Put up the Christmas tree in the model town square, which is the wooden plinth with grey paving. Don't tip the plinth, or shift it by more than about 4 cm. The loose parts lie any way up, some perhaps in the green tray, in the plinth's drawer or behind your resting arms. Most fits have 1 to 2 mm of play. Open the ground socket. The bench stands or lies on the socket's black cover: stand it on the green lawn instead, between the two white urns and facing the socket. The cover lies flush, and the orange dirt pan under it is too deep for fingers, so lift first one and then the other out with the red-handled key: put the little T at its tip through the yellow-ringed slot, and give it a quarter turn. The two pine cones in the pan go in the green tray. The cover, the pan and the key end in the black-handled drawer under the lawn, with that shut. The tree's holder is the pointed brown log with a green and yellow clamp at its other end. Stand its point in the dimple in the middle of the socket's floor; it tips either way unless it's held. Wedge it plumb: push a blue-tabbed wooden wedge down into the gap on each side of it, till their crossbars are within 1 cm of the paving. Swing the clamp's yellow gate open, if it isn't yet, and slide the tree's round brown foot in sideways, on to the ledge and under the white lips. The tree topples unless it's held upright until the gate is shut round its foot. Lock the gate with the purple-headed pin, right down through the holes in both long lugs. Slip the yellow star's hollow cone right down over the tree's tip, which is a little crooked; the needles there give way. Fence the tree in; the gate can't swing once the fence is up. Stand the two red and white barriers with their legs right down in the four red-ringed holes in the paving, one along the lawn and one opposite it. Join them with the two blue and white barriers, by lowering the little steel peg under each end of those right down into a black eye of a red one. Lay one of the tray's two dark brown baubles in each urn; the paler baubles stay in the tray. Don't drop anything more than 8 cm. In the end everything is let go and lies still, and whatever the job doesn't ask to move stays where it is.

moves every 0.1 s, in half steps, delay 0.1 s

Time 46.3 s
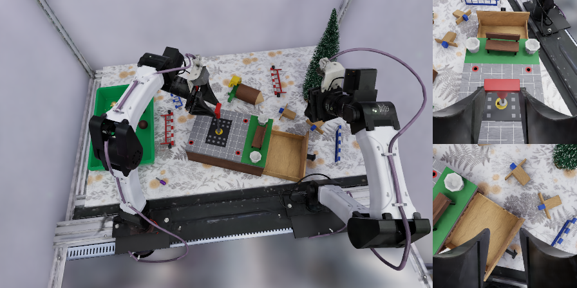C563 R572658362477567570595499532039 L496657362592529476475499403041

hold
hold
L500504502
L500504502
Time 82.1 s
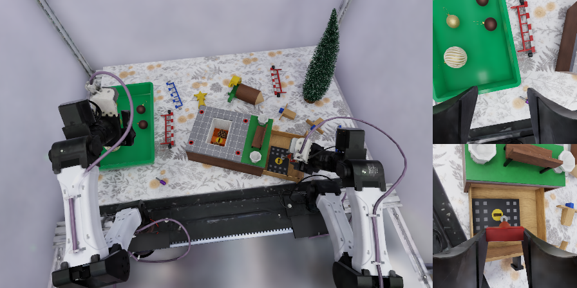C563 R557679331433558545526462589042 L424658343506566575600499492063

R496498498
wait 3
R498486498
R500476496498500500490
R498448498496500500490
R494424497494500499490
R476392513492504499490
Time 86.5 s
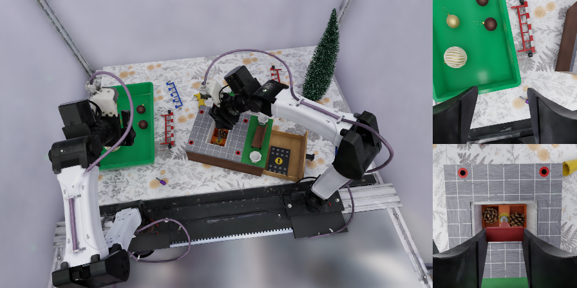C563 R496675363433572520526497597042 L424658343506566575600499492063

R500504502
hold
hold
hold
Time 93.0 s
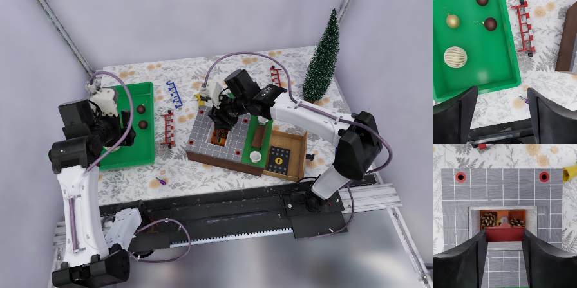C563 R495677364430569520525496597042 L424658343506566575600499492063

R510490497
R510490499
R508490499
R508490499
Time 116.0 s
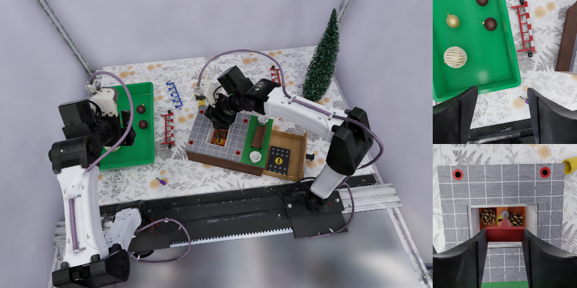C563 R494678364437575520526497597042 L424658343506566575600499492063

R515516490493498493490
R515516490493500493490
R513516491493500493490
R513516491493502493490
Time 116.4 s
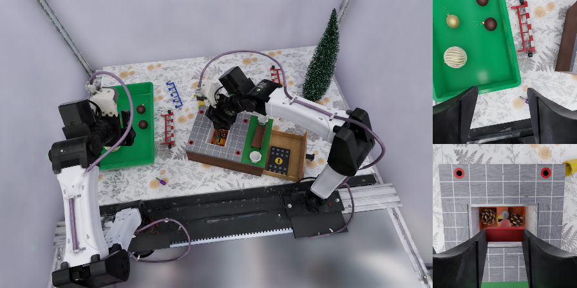C563 R494678364436574519524497597042 L424658343506566575600499492063

R513516491493502493490
R511516491495502493490
R511514491495502493490
R511514493495502493490
R511514493495502493490
R511514493495502493490
R511514493495502493490
R511514493495502493490
R511514493495502493490
R509512493495500493490
R509512493495500493490
R509512493495500493490
R509512493495502493490
R509506493496500496490
R509500493496500496490
R509494489495500493490
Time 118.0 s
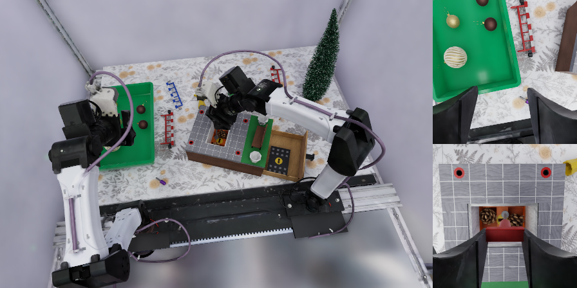C563 R495678364436575518524497597042 L424658343506566575600499493063

R508490487495500493490
R505490489497500494490
R501490494
R496490500
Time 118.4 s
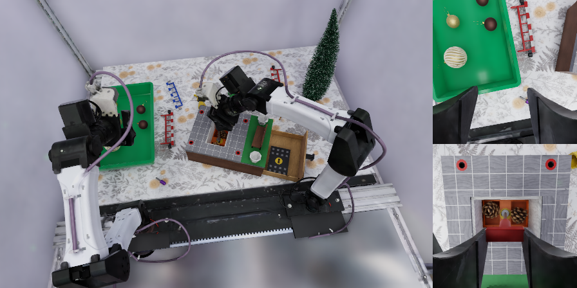C563 R497678362440578516525499597042 L424658343506566575600499493063

R489486505
R485484504503498506490
R481480506503498508490
R481478508505498509490
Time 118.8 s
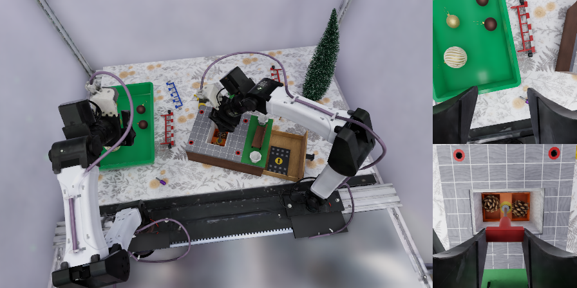C563 R499679362442580516526499597042 L424658343506566575600499493063

R481478508505498509490
R481478508505498509490
R481478508505498511490
R483478508505498511490
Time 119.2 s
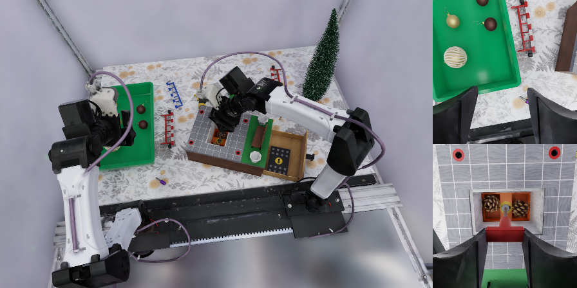C563 R499679362442580516526500597042 L424658343506566575600499492063

R483480506505498509490
R485480506505498509490
R481488506505498511490
R479498508505498513490
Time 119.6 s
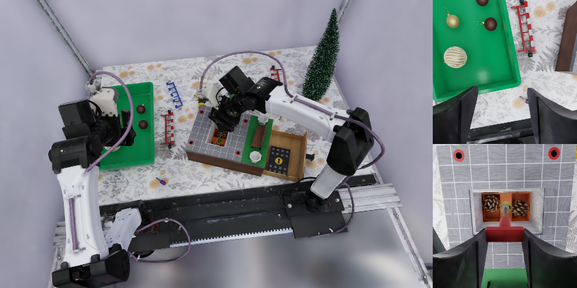C563 R498679362442580516526500597042 L424658343506566575600499492063

R479500510507498513490
R477502511509498513490
R478502514508498515490
R480498516508498519490
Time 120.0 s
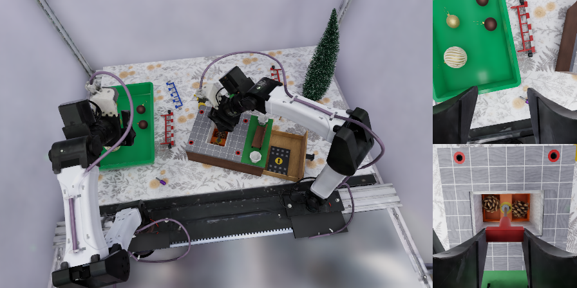C563 R498680362441579516525500597042 L424658343506566575600499492063

R480496514508498519490
R480490516510496521490
R480490512510496521490
R483492510508496521490
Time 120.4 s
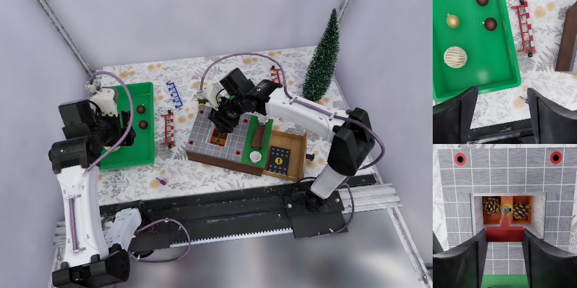C563 R497680362439578515525500597042 L424658343506566575600499492063

R487496509506496517490
R489498507505498513490
R489498507505498511490
R487498505507498511490
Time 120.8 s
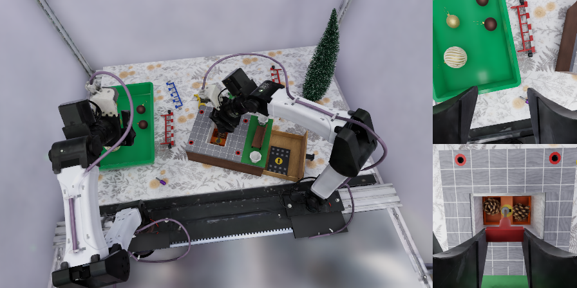C563 R498680362438577515525501597042 L424658343506566575600499492063

R489498507507498511490
R489498507507498511490
R489498509505498511490
R489498507505498511490
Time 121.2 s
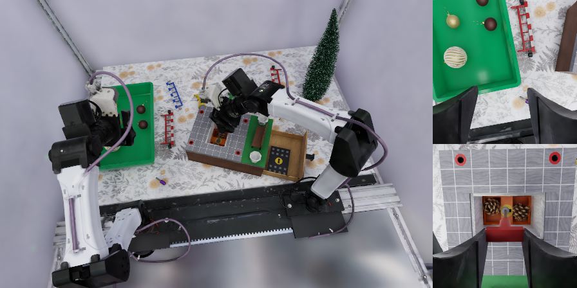C563 R498680362437576516525501597042 L424658343506566575600499493063

R489498507505498509490
R487498507505498509490
R489498507503498506490
R491498507
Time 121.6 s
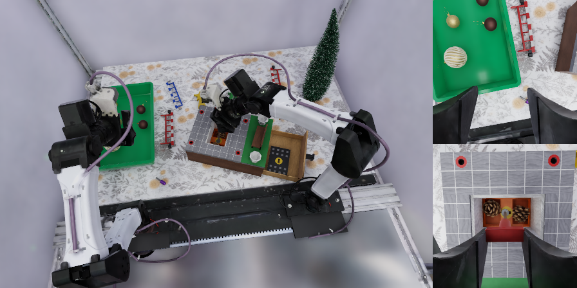C563 R497680362435574516524501597042 L424658343506566575600499493063

R495500507
R495500505
R497500506
R498500504
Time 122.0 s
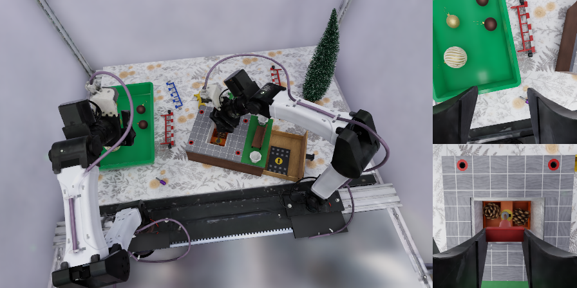C563 R497680362434573516524501597042 L424658343506566575600499493063

R498500504
R498500504
R499500506
R499500506
R498500504
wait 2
R500500504
R503502508501526492490
R505506513498552486490
R504502521499574490490
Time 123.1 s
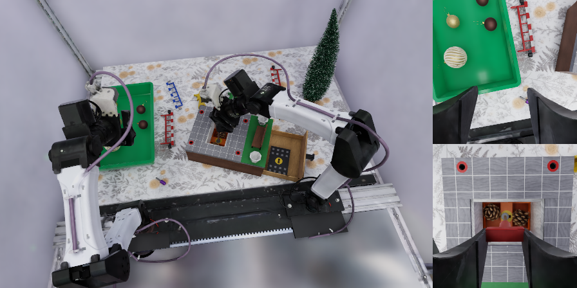C563 R496680363435574519529501596042 L424658343506566575600499493063

R501494526502586496490
R514500522500592496490
R526506515499594494490
R531508514499596494490
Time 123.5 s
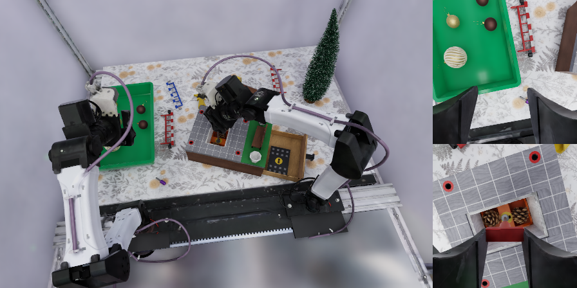C563 R495680364447575539560501580042 L424658343506566575600499493063

R535508512499596494490
R535508510499596492490
R538508506497596492490
R538508502497596490490
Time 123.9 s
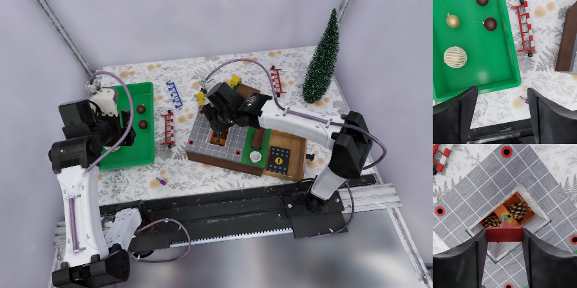C563 R495680365465576555585501552042 L424658343506566575600499493063

R542508499499596490490
R532504498501586492490
R522498499502576496490
R520490498502554496490
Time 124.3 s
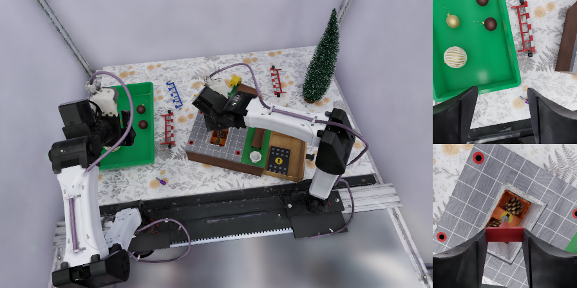C563 R496680365489577563598500518042 L424658343506566575600499492063

R521482496502538498490
R521462494502524498490
R521442494502516496490
R521422494504512496490
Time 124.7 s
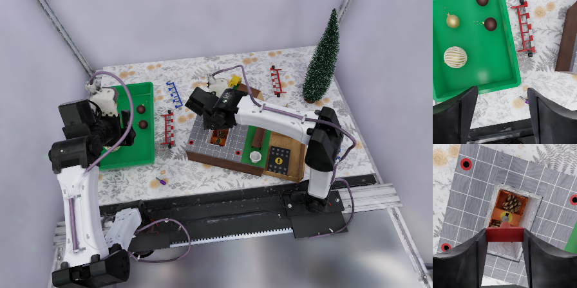C563 R496679365497578562600499505042 L424658343506566575600499493063

R523408493506508497490
R527404495506508499490
R529404497506508497490
R527408497506508497490
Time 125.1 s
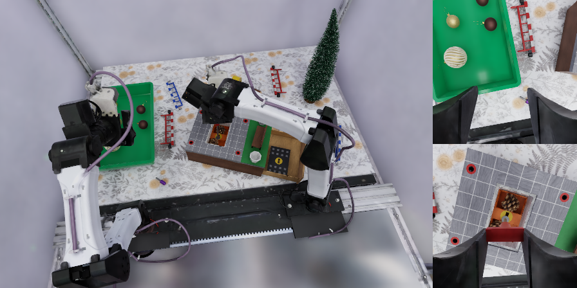C563 R496669365498578562600499505042 L424658343506566575600499493063

R527412497506508497490
R522410499508508499490
R518406500508508501490
R520424500508508501490
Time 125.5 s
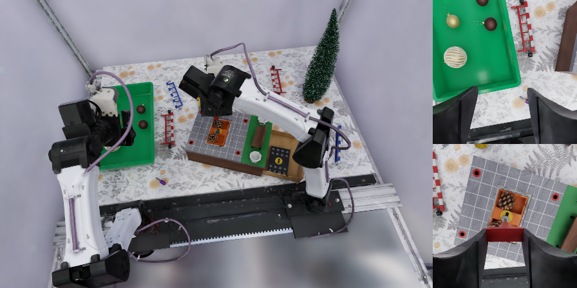C563 R495659366498578562600499505042 L424658343506566575600499493063

R522448499508508501490
R529470495506508497490
R537482494505508491490
R539482495505506491490
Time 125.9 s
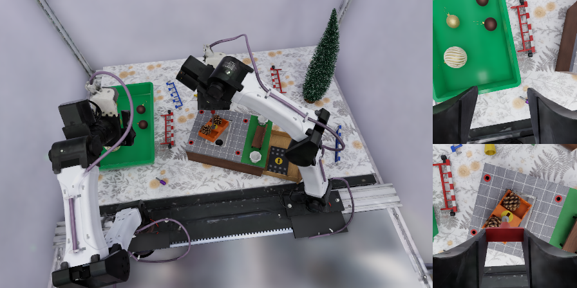C563 R493655366495577563600504504042 L424658343506566575600499493063

R539482495505506491490
R537482496505506491490
R537482496507506491490
R530480498507504493490
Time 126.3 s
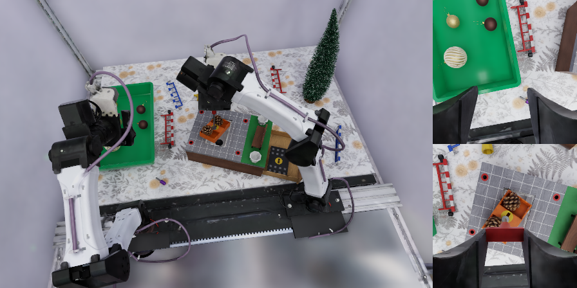C563 R495655366498578563600501502042 L424658343506566575600499493063

R522480499506502497490
R514480500
R508486499
R502494498
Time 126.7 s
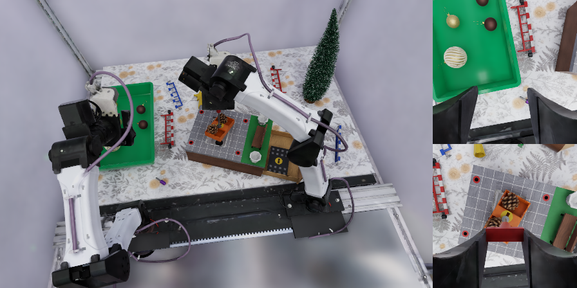C563 R498652366500576565600500501042 L424658343506566575600499493063

R496504500
R494508499
R494510499
R494510499
R494510499
R494510499
R494508499
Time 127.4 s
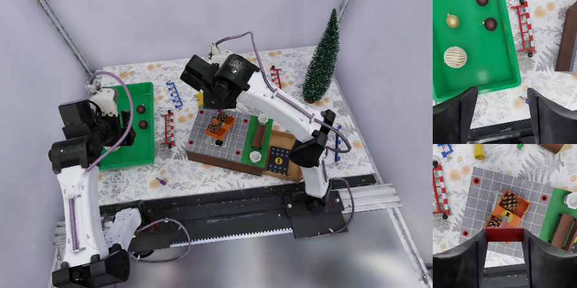C563 R499652365500575566600500501042 L424658343506566575600499493063

R494506501
R494504501
R494504501
R515492496
R534482488500496502490
R567466478500492500490
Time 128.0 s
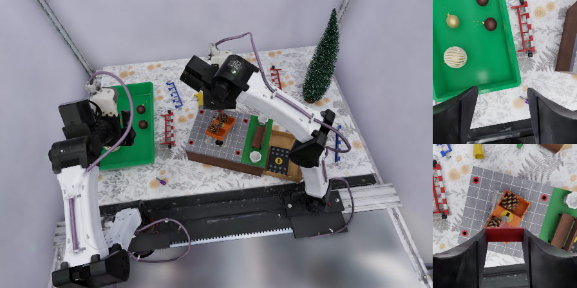C563 R499653365501576565600498501042 L424658343506566575600499493063

R595444467500490502490
R611422465502488504490
R619420466502490504490
R623438468498490500490
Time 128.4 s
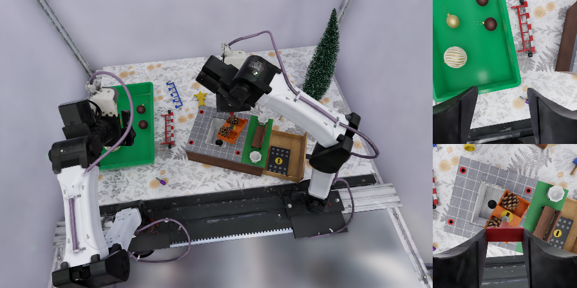C563 R512644359496575566600501506042 L424658343506566575600499493063

R621456466495488495490
R617472464493486493490
R613478463495484493490
R607494464496478498490
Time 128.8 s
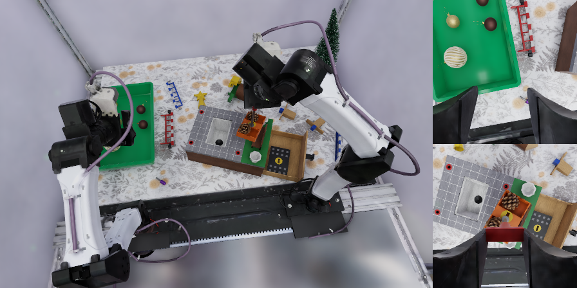C563 R529637355493575566600501510042 L424658343506566575600499493063

R599508465498474500490
R590532468500472502490
R575542475504472504490
R567558480504476504490
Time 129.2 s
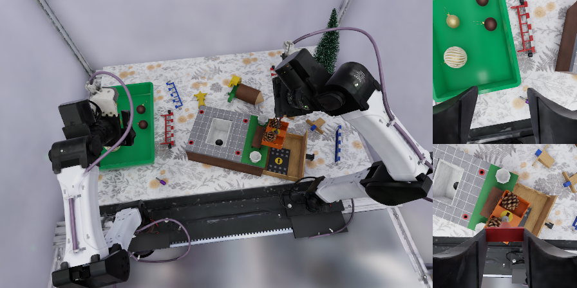C563 R548641349489576564598500517042 L424658343506566575600499493063

R562566483504480504490
R530562485504478504490
R500554486502476504490
R465530492502478502490
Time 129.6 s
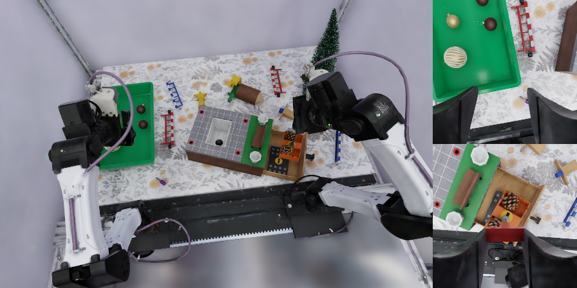C563 R559653343486576563598499522042 L424658343506566575600499493063

R448516500500484502490
R455502505502490502490
R475498511
R488496515504506504490
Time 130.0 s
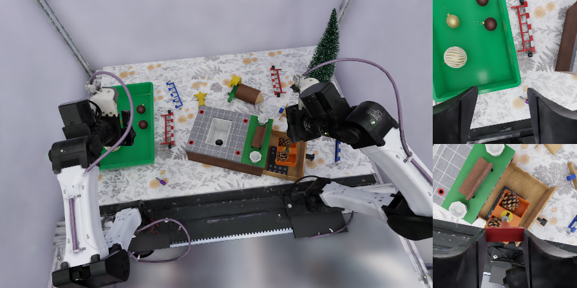C563 R554655342481578560595498532042 L424658343506566575600499493063

R492494513504506504490
R493494511503506506490
R493496509502504504490
R495496507
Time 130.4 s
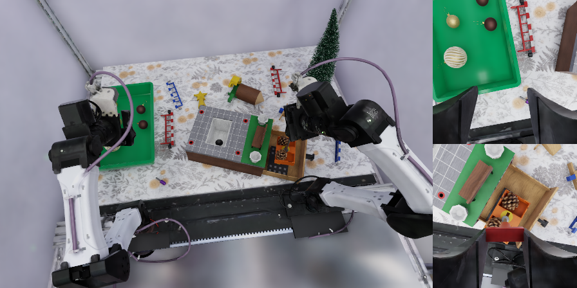C563 R553655343481577562596499530042 L424658343506566575600499493063

R497498506
hold
hold
hold
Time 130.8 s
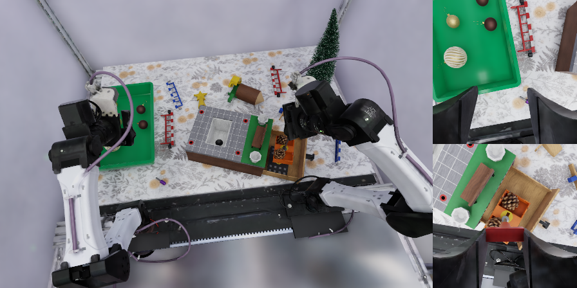C563 R553655343482577561596499529042 L424658343506566575600499493063

hold
hold
hold
hold
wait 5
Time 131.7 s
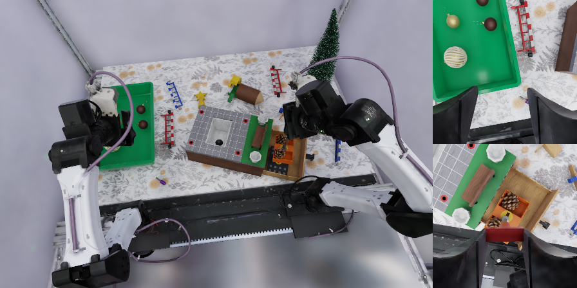C563 R553654343481576562596500529042 L424658343506566575600499493063

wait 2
R496512502504498504490
R493524505507496507490
R496538504507496509490
R500550500505496505490
R498552502
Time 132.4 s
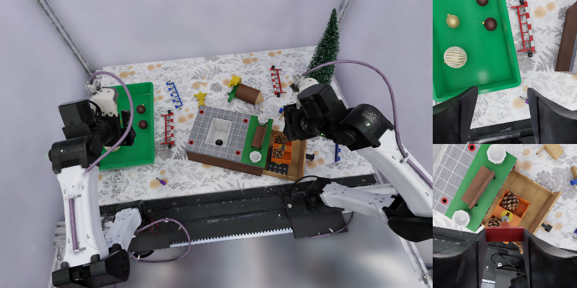C563 R553658343479574564596502529042 L424658343506566575600499493063

R494552503
R491554505
R491554505
R494554503
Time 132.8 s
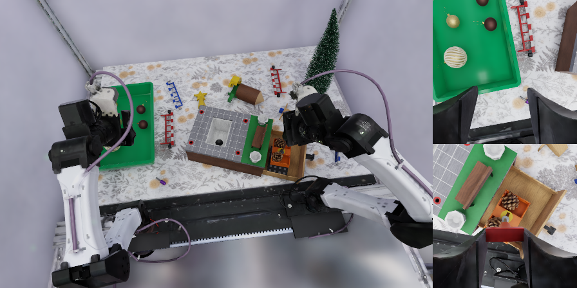C563 R553665343479574564596502529042 L424658343506566575600499493063

R494552501
R494544501
R494536501
R494530503
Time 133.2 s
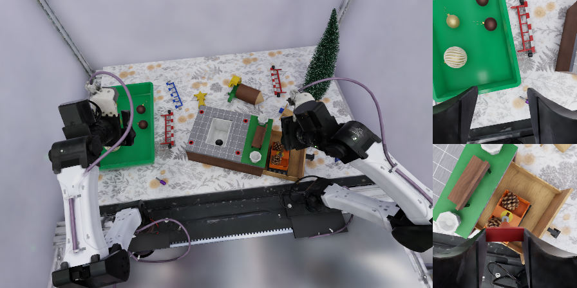C563 R553671343479574564596502529042 L424658343506566575600499493063

R494532501
R496534500
R496536498498496498490
R501532494496496496490
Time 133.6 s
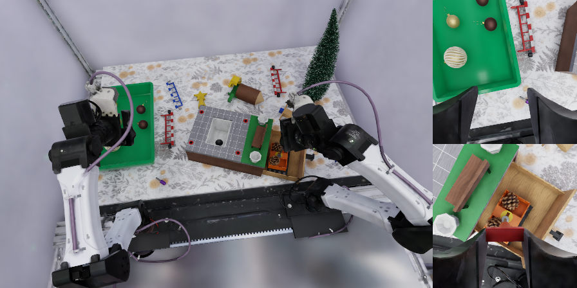C563 R553673343479573565596502529042 L424658343506566575600499493063

R503528492495496495490
R503524492496496496490
R501522492496496496490
R503522492496498496490
R503520494496498496490
R503522494496498496490
R503522494496498496490
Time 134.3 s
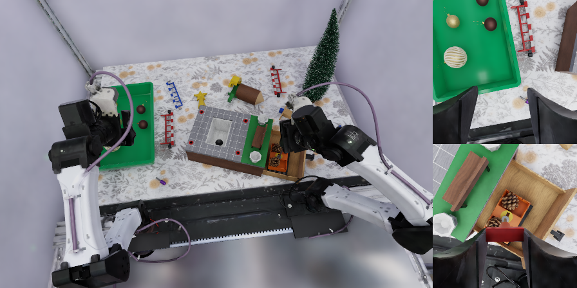C563 R553675343479574564596502529042 L424658343506566575600499493063

R503518494
R500510498
hold
hold
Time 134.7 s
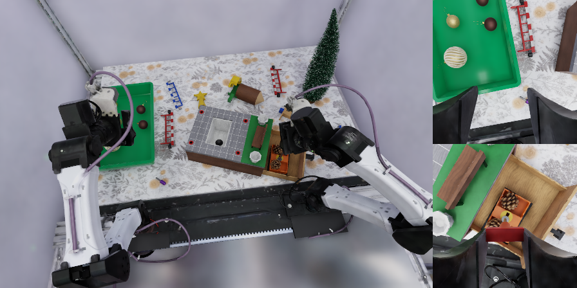C563 R554677343480575563596501529042 L424658343506566575600499493063

hold
hold
R492498497508476499490
R485496494516454502490
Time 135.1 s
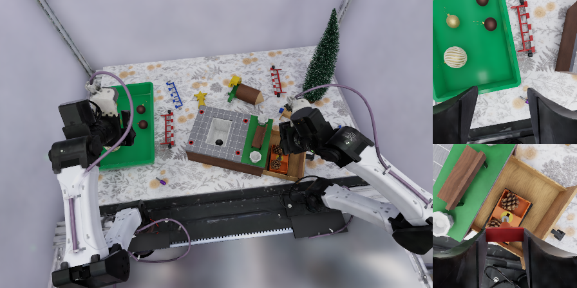C563 R554677343479575563595501530042 L424658343506566575600499493063

R481496494516430502490
R478496495512414501490
R482500496502410498490
R483508488496406498490
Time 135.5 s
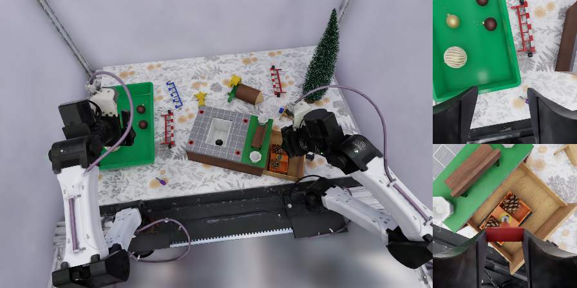C563 R555676343462570560583498555042 L424658343506566575600499493063

R482506484496404498490
R484506482496404500490
R487506476494406499490
R489506473494410499490
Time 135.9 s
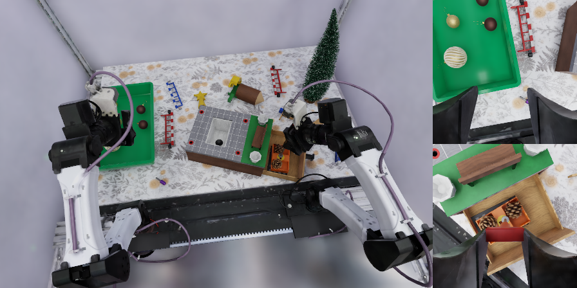C563 R554677344443571541557498582042 L424658343506566575600499493063

R489504473494418501490
R491502473494426503490
R494500483485448506490
R499500492477466509490
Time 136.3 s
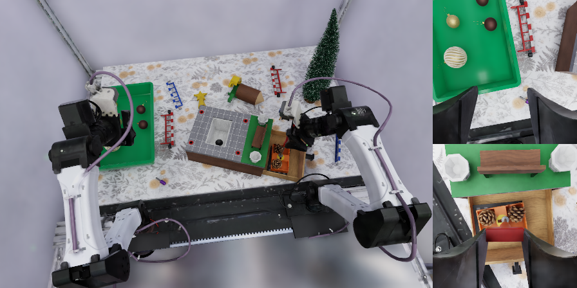C563 R553677345434573519527499596042 L424658343506566575600499493063

R502500502473482511490
R503498510471492511490
R501500506479496508490
R504502502488498503490
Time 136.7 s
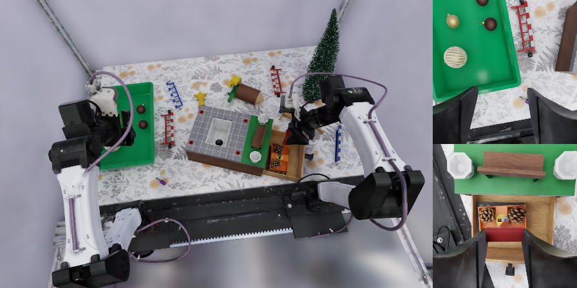C563 R554677348431572507521511597042 L424658343506566575600499493063

R502502496494498501490
R505502495494498501490
R505502495494498501490
R505502495494498501490
